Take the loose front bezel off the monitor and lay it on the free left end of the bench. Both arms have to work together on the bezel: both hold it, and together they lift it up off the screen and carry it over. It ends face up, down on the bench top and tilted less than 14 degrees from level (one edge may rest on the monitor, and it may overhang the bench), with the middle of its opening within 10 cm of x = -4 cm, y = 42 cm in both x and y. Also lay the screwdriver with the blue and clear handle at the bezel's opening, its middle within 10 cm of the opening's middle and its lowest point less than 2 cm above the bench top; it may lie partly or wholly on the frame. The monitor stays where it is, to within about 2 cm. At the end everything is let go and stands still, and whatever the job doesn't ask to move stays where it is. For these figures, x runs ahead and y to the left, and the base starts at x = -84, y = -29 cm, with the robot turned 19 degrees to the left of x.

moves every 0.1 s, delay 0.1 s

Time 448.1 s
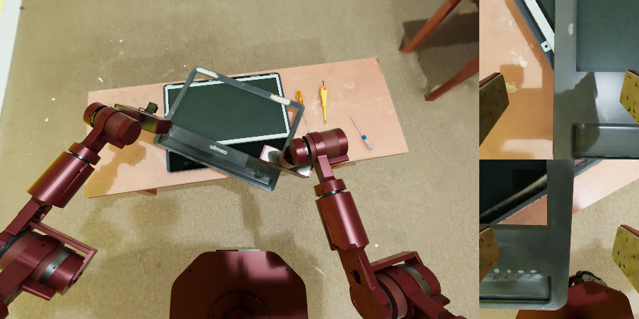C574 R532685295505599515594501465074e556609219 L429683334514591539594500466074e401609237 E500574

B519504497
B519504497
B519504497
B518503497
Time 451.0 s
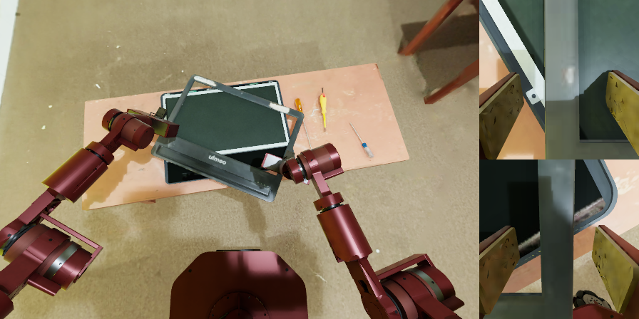C574 R538694295510596526593500463047e565615214 L437695335514591538593501464053e407608241 E500574

R500500500 L500500500
R500500500 L500500500
hold
hold
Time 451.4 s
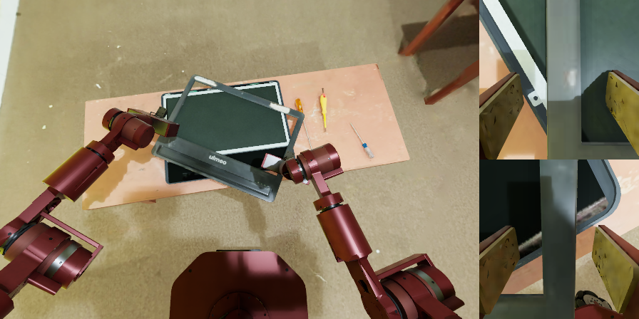C574 R538695295510596526593500463047e565615214 L437695336515591539593501464053e407607242 E500574

hold
R501501500500500500491 L500500500500500500491
R503502499500500500491 L500500500500500500491
R502501499500500500460 L500500500500500500460
R501501499500500500461 L500500500500500500460
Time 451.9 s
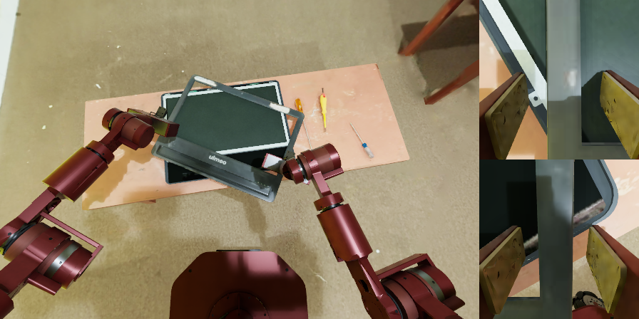C574 R539695296511596527593500463029e566616214 L437695336514591539593501464033e407607242 E500574

R501501500500500500481 L501500500500500500481
R500500500500500500481 L501500500500500500481
R500500500500500500481 L501500500500500500481
R497490495 L498490497
R494480489500501500490 L496480494500501500490
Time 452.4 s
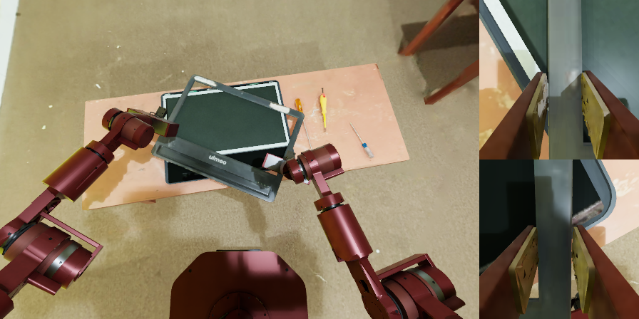C574 R539694296511596527593500463020e565616213 L437694336514591539593501463020e406608241 E500574

R486476477500503500490 L490476487500503500490
R479473466500504500490 L485473481500505500490
R476472462499504500490e492500477 L484472478499505500490
R477472463499504500490e495500481 L482473478499504500490
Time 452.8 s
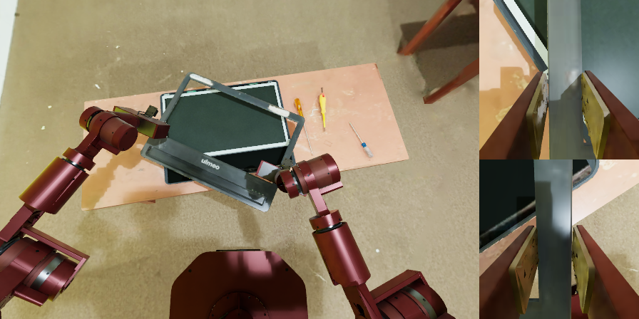C575 R535684283512596526590500457020e564616203 L436683329517591538591501458020e401612234 E500574

R487484479 L489485487
R497498495 L497498496
R500500500
hold
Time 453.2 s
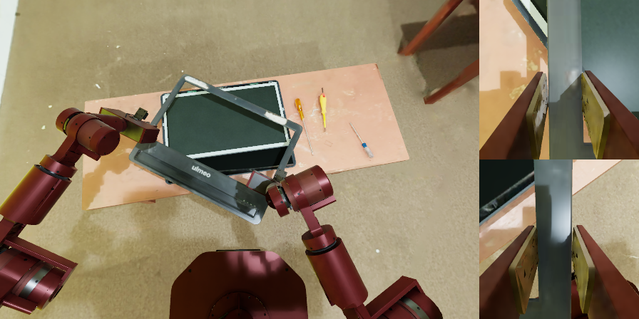C574 R527678277512596525590500455020e560615200 L429677325518591537590501456020e392613230 E500574

hold
B504504505
B507508511
B510512516
B512514517
B513515519
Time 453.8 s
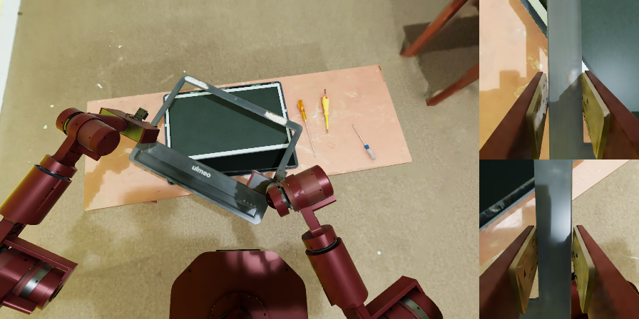C574 R525674279512596525590500456020e558612202 L426674327517591537590501456020e390610232 E500574

B513515519
B513515519
B513515519
B513515519
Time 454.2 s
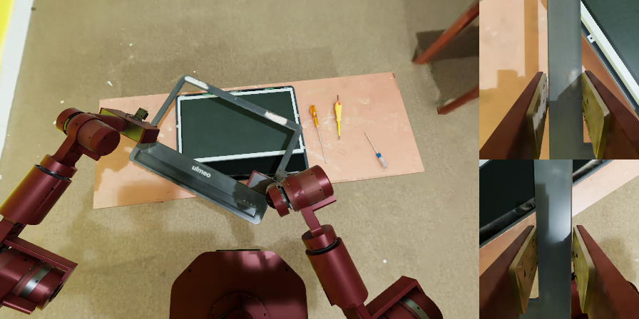C574 R525676280512596525590500456020e558614204 L427675328517591537590501456020e391611233 E500574

B513514519
B513514519
B513514519
B513515519
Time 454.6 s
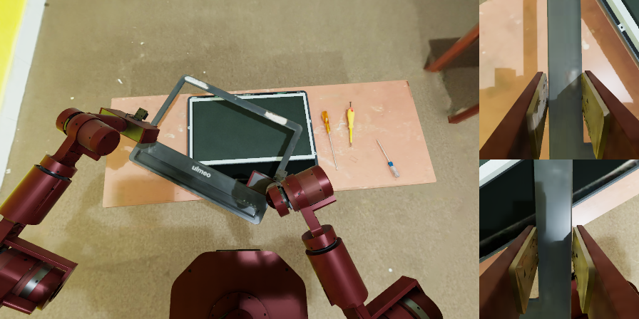C574 R524674280512596526590500456020e557612204 L425673327517591537590501456020e389609233 E500574

B513515519
B513515519
B513515519
B512515520
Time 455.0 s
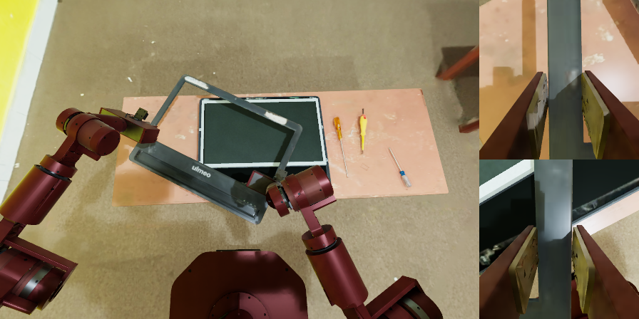C574 R525676281512596525590500456020e558613205 L426675329517591537590501456020e390611234 E500574

B512515519
B512514519
B513514520
B513514520
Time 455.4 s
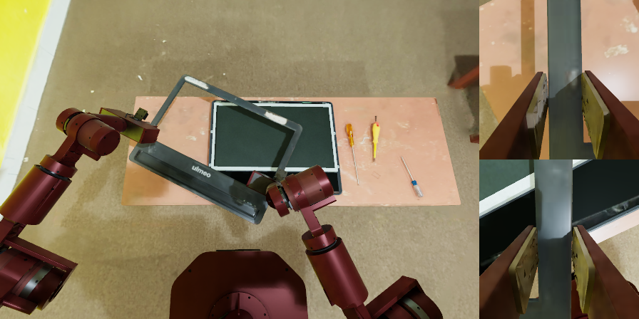C574 R528673281512596525590500456020e560611205 L429673329517591537590501456020e393609234 E500574

B513514519
B513515519
B513515519
B513515519
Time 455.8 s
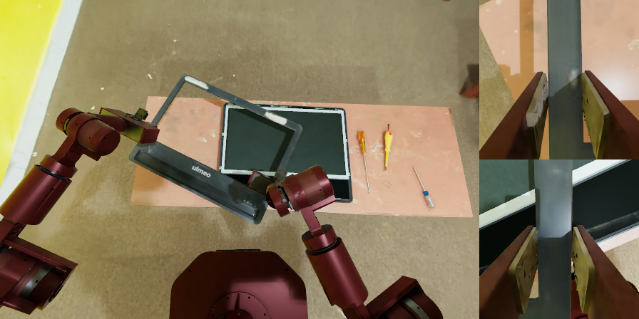C575 R525672274513596525590500455020e557610197 L426672322518591537590501456020e390607228 E500574

B513515519
B513515520
B513514520
B513514520
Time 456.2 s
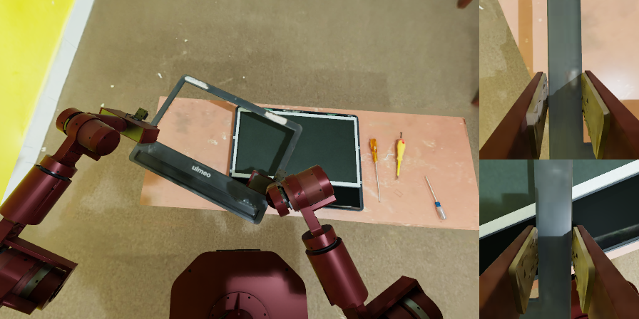C574 R523675282512596525590500456020e556612206 L424674330517591537590501456020e388610235 E500574

B513514519
B513514519
B513515519
B510511514
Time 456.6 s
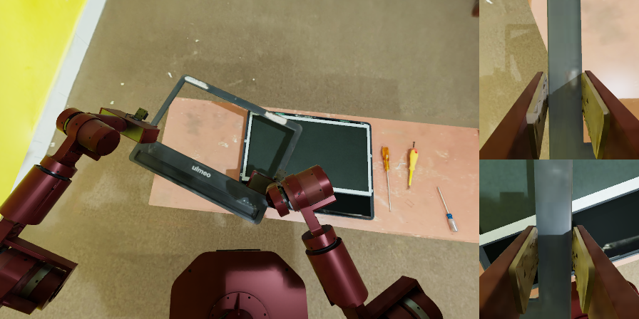C574 R527675280512596525590500456020e559612204 L428674328517591537590501456020e392610233 E500574

B507507509
B504504505
hold
hold
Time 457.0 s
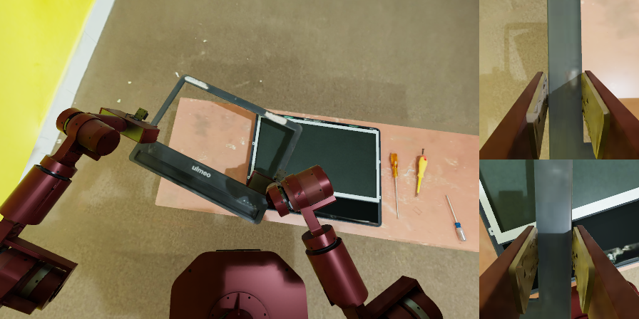C574 R528677279513596525589500455020e560614202 L429676327518591537589501455020e393612233 E500574

hold
hold
R497503495501501499490 L498505498
R494506491 L496510495501501499490
R493507490500502498490 L496512494501502498490
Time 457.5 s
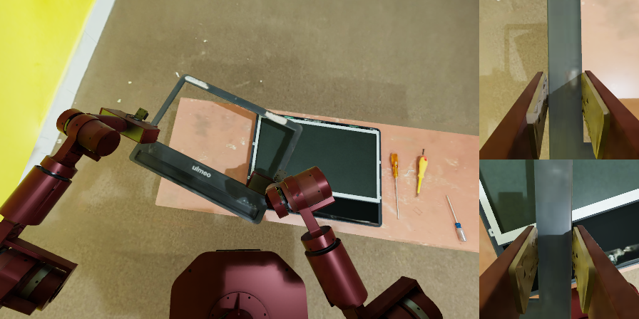C574 R528678278514596526589500455020e560615202 L429677327518591537589500455020e393612232 E500574

R495505492e506503506 L496509496
R495504493e509504506 L496508496
R495506493501501498490 L496510495500501498490
R493506491 L495512494
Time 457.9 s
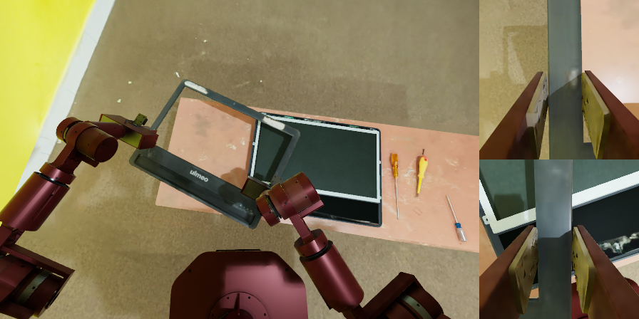C574 R525680275516595526588498453020e561615202 L428682325521590538589499454020e391613229 E500574

R492506490500501499490 L495512494500501499490
R493506489500502498490e501501503 L495512494501502498490
R493506490e503502504 L496512494
R497504495 L497507496
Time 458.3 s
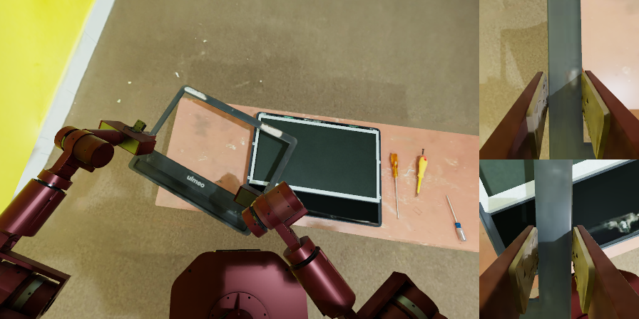C574 R522683269519595526587496451020e559615201 L426687323524589538587497451020e389614227 E500574

R496504494501501499490 L497507496500501499490
R494506491501502498490 L496510495
R493506491 L495511495500501498490
R493506491500501499490e499500504 L496511494500502498490
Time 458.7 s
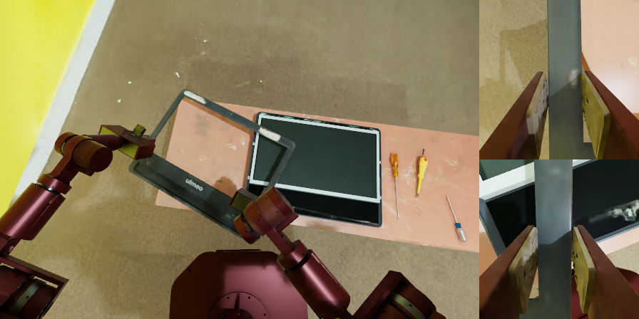C574 R520685267521594526586494450020e558614201 L424690321526589538587496450020e388615225 E500574

R493506491500501498490e499500505 L496510495
R494505493501501498490 L496509496501501499490
R495504493 L497508496
R496504494 L497508497500501499490
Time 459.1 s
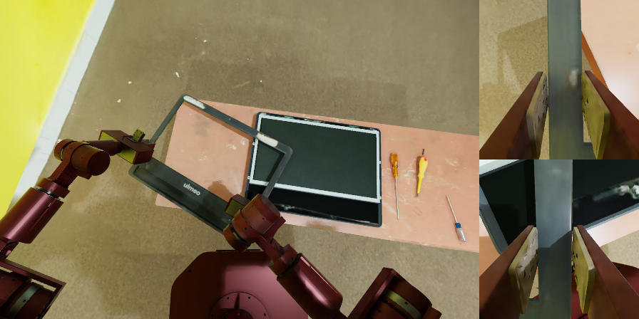C574 R517688263524593526585493448020e557614201 L423695319528588538586494449020e386615223 E500574

R497505496500501499490 L498508497
R497505497 L498506497
R497504496 L498505498
R498504497e502501505 L499506498500500499490
